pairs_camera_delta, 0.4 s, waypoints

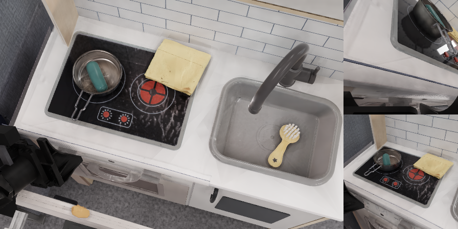R -215 94 923, 54 -49 68, 79 3 -61, 59. Camera 841, 0 -32 -95

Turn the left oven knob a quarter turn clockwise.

position x=-4 y=-7 z=+2 rotation rx=+0.4 ry=+1.0 rz=-1.3 grip=+1
